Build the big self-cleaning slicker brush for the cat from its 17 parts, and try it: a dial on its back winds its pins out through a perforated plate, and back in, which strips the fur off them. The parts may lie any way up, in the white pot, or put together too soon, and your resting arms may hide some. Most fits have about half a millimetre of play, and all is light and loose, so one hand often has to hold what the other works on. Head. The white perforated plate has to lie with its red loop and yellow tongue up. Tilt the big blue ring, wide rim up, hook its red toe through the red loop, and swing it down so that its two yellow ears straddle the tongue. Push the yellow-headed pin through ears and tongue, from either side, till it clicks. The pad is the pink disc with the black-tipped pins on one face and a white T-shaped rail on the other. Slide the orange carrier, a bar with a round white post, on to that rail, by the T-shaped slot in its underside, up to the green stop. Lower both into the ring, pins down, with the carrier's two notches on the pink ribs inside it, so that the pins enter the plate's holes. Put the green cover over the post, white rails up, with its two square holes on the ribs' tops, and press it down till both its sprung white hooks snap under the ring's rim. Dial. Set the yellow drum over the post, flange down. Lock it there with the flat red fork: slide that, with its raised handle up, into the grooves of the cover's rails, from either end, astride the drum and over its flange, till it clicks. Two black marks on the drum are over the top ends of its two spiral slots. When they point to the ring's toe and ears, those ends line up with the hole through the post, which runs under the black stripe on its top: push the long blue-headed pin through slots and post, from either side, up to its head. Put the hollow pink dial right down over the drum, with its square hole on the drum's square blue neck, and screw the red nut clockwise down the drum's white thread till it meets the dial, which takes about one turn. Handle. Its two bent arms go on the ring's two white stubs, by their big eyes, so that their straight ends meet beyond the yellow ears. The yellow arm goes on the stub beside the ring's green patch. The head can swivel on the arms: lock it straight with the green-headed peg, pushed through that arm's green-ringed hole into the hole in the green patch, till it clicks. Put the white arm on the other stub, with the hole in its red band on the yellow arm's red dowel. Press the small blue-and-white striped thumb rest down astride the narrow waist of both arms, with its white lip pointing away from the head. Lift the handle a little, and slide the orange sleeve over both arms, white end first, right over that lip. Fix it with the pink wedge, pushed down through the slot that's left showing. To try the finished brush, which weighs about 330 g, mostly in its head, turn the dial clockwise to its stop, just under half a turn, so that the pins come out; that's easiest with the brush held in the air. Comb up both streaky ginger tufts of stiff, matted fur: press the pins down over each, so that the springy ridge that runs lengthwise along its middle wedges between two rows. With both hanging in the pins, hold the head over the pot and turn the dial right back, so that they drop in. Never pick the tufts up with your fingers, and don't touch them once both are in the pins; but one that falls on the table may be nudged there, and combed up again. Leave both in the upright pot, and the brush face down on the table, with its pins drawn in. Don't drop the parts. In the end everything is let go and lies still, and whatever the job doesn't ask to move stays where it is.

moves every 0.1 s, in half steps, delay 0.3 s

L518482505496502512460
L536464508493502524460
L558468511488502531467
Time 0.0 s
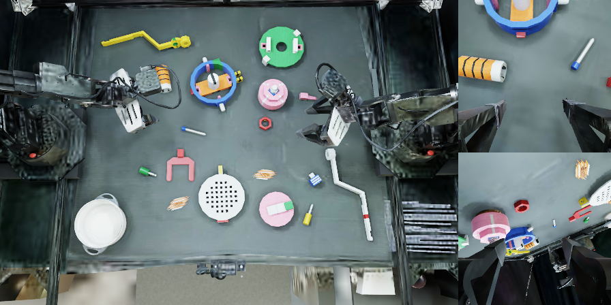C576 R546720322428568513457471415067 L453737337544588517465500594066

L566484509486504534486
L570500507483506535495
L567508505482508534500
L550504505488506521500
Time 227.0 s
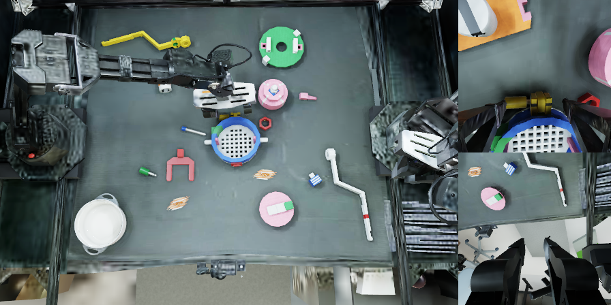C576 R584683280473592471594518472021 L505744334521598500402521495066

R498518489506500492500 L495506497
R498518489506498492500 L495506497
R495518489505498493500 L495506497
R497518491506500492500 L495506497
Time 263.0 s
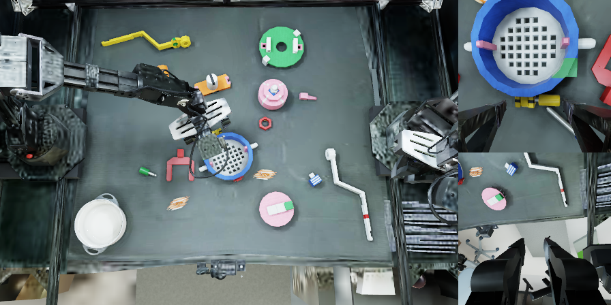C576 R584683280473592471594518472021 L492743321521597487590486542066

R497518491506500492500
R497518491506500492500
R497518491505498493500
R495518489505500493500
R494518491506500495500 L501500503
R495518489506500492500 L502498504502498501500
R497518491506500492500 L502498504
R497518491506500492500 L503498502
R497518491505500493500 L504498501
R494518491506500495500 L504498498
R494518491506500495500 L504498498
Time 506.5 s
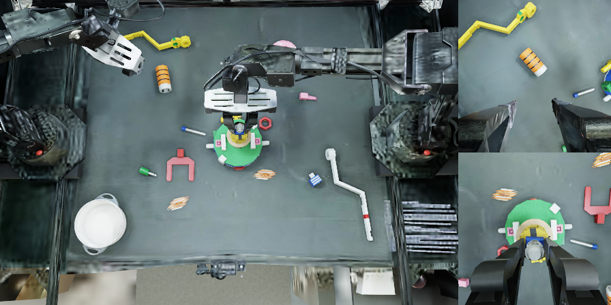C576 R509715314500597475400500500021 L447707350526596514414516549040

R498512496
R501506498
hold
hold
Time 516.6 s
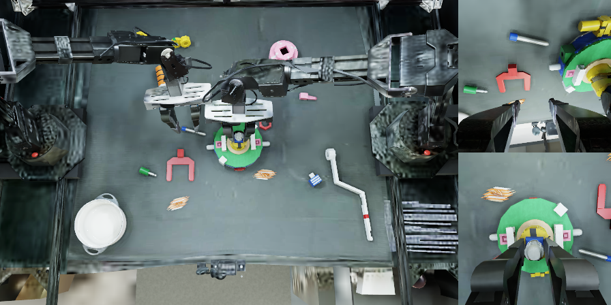C576 R509727313502596474400502500021 L478724315515588454401513493033

L456520486497502505500
L464538482496504509500
L473550476494504513500
L475554473493506514500
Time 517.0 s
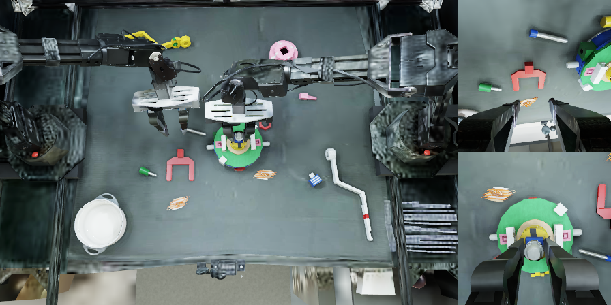C576 R509727313502596474400502500021 L469726314513588454401512494033

L483536476496506509500
R498498503 L494530477495504507500
L502528480497502505500
L500522483
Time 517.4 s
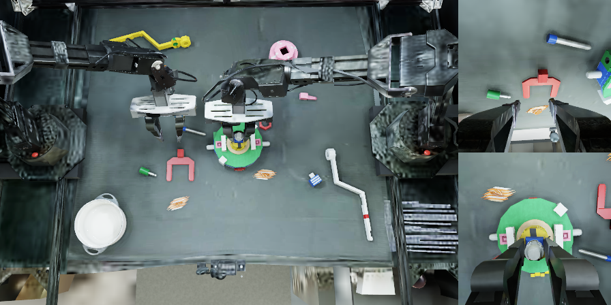C576 R509727313502596474400502500021 L466734311507587451400505496033

L509516487
L514512487
L515510489
R499500504 L511504491
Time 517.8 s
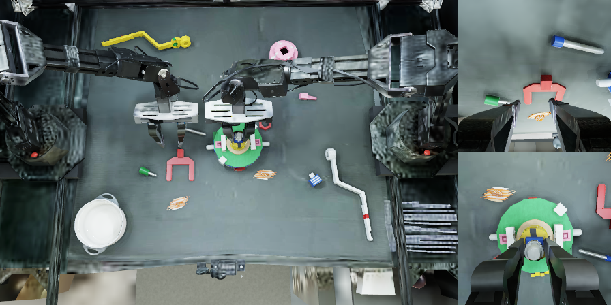C576 R509727313502597474400502500021 L467739310504587451400502496033

L511502491
L510502492
L511504491
L512502489
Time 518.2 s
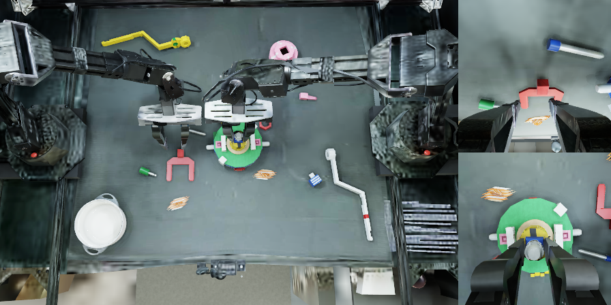C576 R509727313502597474400502500021 L468741309504587451400502496033

L512504489
L511500491
L507498493
R499498504 L505494493
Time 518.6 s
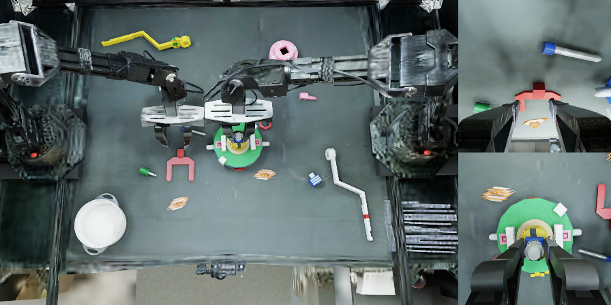C576 R509727313502597474400502500021 L470742309504587451400502496033

L503492492
L503492492
L503494492
L503494492
L502494494
L503494492
L502494494
L503492492
L503492492
R499498504 L505494493
L501494491
L502494494
L503492492
L502494494
L502494494
L502494494
L500494493
L502494494
L502494494
L502494494
L502494494
L503494495
L501494496
L502502494
L503506492
L503512492
R499498504 L501514488
L500516490
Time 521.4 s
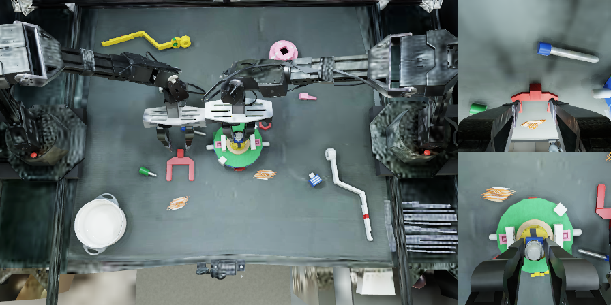C576 R509727313502597474400502500021 L471743309504587450400503496033

L500514490
L497510491
L496512492
L494510491
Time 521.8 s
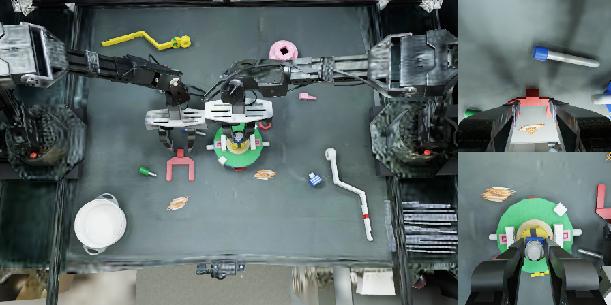C576 R509727313502597474400502500021 L472746308505587451400503496033

L495510489
L494508491
L491504492
L491500492
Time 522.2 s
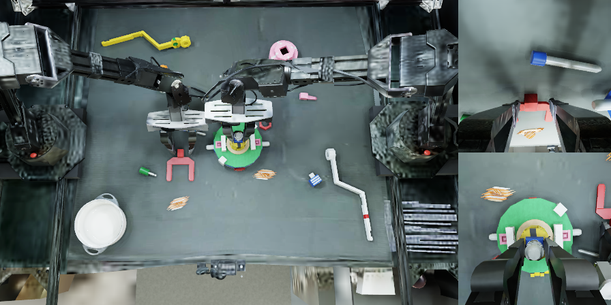C576 R509727313502597474400502500021 L472748308505587451400503496033

L490498493
L490498493
L490498493
L493498493
L493498493
L493498495
L492498494
L495498494
L495498494
L495498494
L495498494
L493498495
L495498494
L495498494
L495498494
L492498494
L495498494
L495498494
L493498495
L495498494
L495498494
L495498494
L495498494
L495498494
L495498494
L492500494
L495498494500502500467
L495498494500502500467
L495498497500502500481
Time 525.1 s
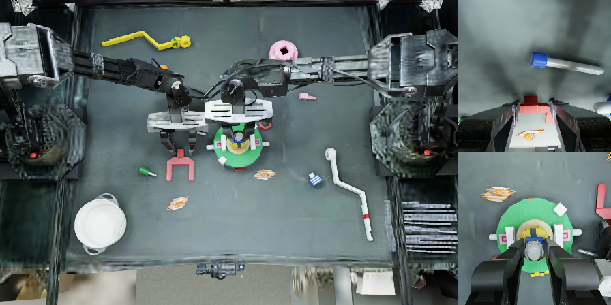C576 R509727313502597474400502500021 L472748308505587450400503496033

L497498498500500500486
L497498498501502498486
L497498498501502498486
L497498498
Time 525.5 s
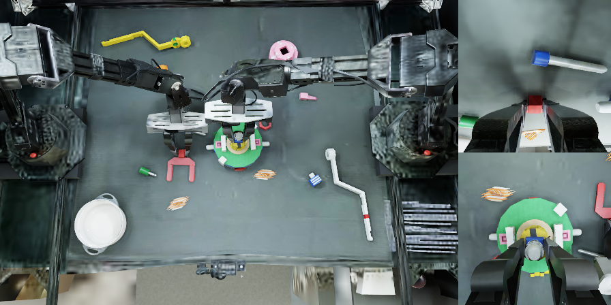C576 R509727313502597474400502500021 L472748307504587450400503497015

L497498498
L497498498
L497498498
hold
L497498498
hold
L497496498
L497498498
R499500504 L497498498
L497498498
L497496498
L497498498
L497498498
L497498498
L497496498
L497498498
L497498498
R499500504 L497496498
L497498498
L497498498
L497498498
L497498498
L497498498
L497498498
L491476492
L485456483
L476450461
L468456444
L461462429
L474474450
L478472451499508497490
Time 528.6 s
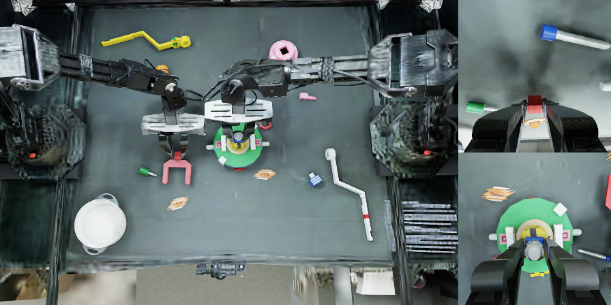C576 R509727313502597474400502500021 L468742302504587451400503498015

L479466446501512496490
L475460431502518494490
L479472449502514497490
L484470450502522497490
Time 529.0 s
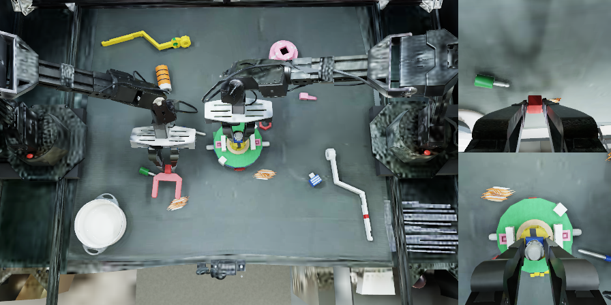C576 R509727313502597474400502500021 L464737292503587451400505502015

L487462445503530492490
L493454439504540488490
L501454442505544486490
L506460456504544488490
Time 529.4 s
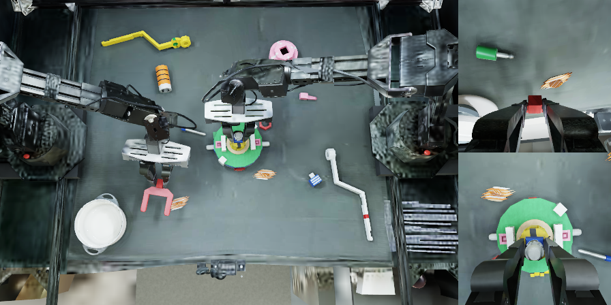C576 R509727313502597474400502500021 L460732282498588452401507516015

L511466464504544488490
L515472471504544488490
L514480476505546489490
L515486481504546491490
